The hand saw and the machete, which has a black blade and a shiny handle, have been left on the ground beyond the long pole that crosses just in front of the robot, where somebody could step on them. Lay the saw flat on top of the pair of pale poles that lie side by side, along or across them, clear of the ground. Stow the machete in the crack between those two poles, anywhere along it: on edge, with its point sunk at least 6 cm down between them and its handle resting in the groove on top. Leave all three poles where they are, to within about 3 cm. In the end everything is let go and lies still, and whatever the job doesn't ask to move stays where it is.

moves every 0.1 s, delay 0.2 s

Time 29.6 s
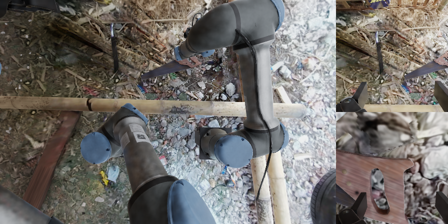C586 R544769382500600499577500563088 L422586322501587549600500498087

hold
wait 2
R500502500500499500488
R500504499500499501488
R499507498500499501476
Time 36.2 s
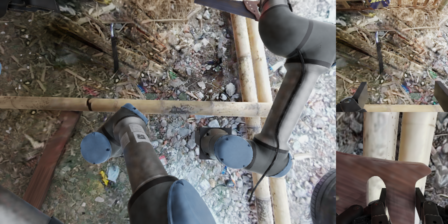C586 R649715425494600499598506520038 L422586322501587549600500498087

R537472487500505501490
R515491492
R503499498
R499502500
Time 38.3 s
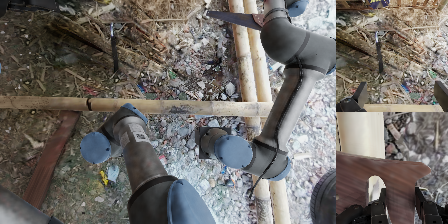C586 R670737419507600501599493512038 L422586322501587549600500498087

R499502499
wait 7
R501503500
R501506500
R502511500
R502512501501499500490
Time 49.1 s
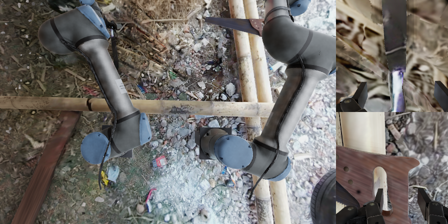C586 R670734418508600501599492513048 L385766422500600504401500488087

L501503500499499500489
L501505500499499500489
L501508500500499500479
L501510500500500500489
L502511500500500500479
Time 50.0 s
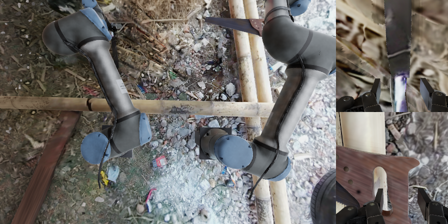C586 R670734418508600501599492513048 L386771422500600503401500487055

L500513500
L500513500
L500513501
L500512501
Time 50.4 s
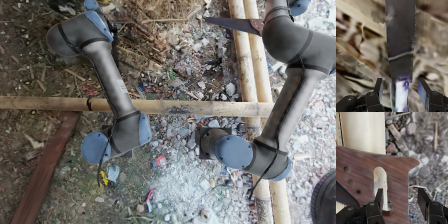C586 R670734418508600501599492513048 L387775422500600503401500486050

L499511501
L500507500
L499505500
L499502500
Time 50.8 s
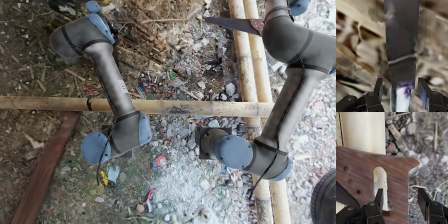C586 R670734418508600501599492513048 L387780422500600503401500486050

hold
L499500501500500500460
L499500500500500500460
L500500500500500500460
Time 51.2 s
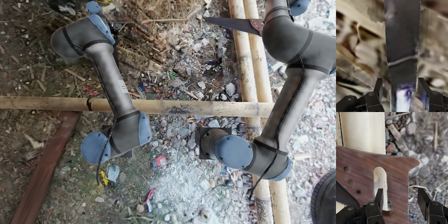C586 R670734418508600501599492513048 L387781422500600503401500486049

L501500499500501500468
L501500499499501500468
L500500499499500500468
hold
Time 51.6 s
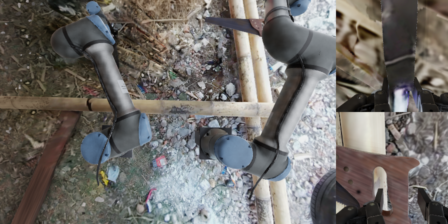C586 R670734418508600501599492513048 L387781423500600504401500486032

hold
hold
hold
L500495501
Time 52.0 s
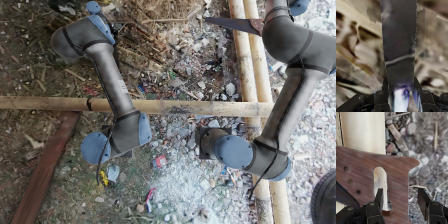C586 R670734418508600501599492513048 L387781422500600503401500486032

L500490501
L500484501
L500480502
L500480502
L500484501
L499484502501504500490
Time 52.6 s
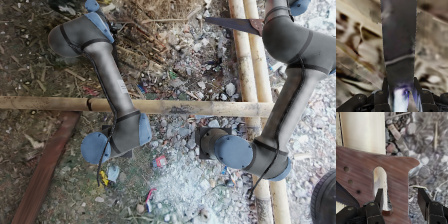C586 R670734418508600501599492513048 L387776422500600503401500486032

L499483501501507500490
L499484503501507500490
L499486502500511500490
L499487502500517500490
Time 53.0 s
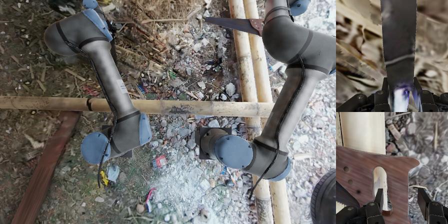C586 R670734418508600501599492513048 L387772422500600503400500491032

L499485502501522500490
L499485502501522500490
L499486502501522500490
L499485502500522500490
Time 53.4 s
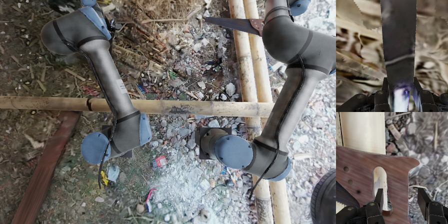C586 R670734418508600501599492513048 L387768422501600503401500511032

L499486501500522500490
L499485502500522500490
L499486502501522500490
L499486501500522500490
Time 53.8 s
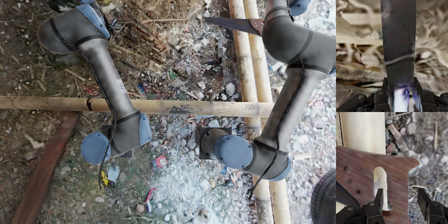C586 R670734418508600501599492513048 L387764422502600502407501538032

L499486501500522500490
L499485502500522500490
L499486503501518500490
L499489502501514500490
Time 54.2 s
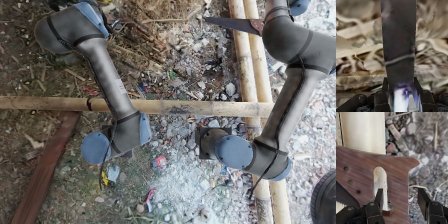C586 R670734418508600501599492513048 L387760422502600502421501562032

L499493501500507500490
L499495501500503500490
L499497501
L499497501
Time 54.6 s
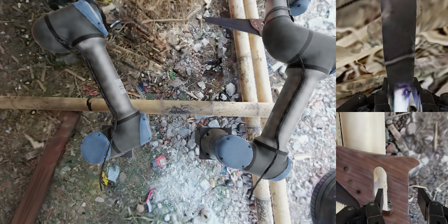C586 R670734418508600501599492513047 L387758422503600501432501573032

L499497502
L499497501
L499497502
L499498501
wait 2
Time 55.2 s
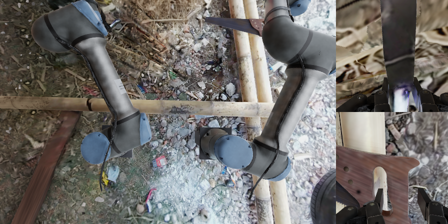C586 R670734418508600501599492513047 L387757423503600502432501573032

hold
L506499502501502499490
L524498507504507498490
L551495514508514495490
L581491519512522493490
L605485520516529491490
L627479516519536491490
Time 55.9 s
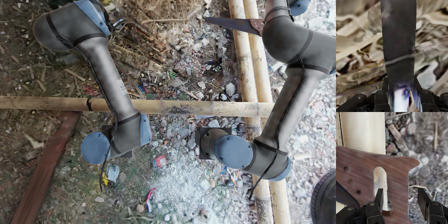C586 R670734418508600501599492513047 L398756426507599507440498580032

L645472508523541490490
L659464496525545489490
L605475492517530492490
L608470482518531492490
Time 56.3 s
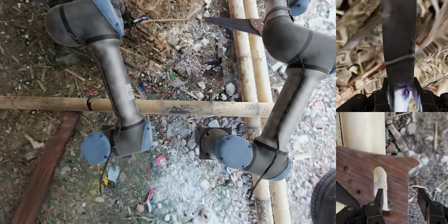C586 R670734418508600501599492513047 L443748430526593524479481596032

L620462468523535491490
L610466469520531492490
L605462458521531492490
L608457444523534491490
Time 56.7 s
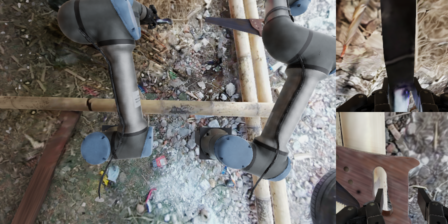C586 R670734418508600501599492513047 L487736422549582531517457589032

L599461447521531492490
L587460442521528492490
L584457431523529491490
L576462436519526492490
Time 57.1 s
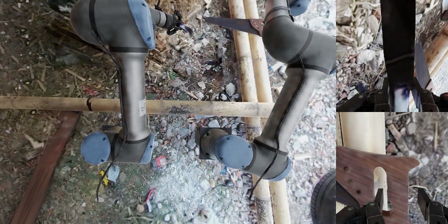C586 R670734418508600501599492513047 L521722404568568528540434564032

L562464438518523492490
L554466436517521492490
L566457417522527489490
L545468435516520492490
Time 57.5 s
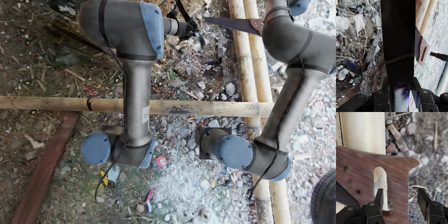C586 R670734418508600501599492513047 L546709382582554520547418532032

L526480459510512495490
L511491481505505498490
L503498495
hold
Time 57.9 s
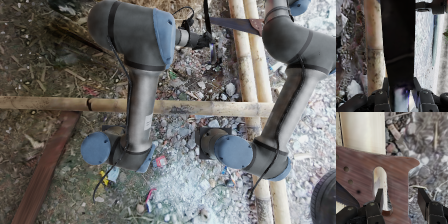C586 R670734418508600501599492513047 L561698361590543509543410505032

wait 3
R496498500
R485493501501500502500
R467484501501500505500
R449473502502500508500
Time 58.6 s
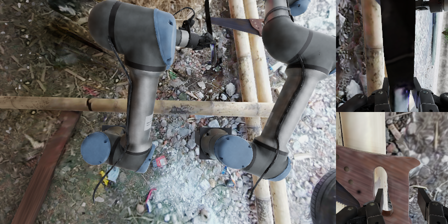C586 R669734418507600501599493513047 L561697360590543509543410504032

R434466499501501510500
R422460494501501512500
R412455487500501513500
R404452478500501514500
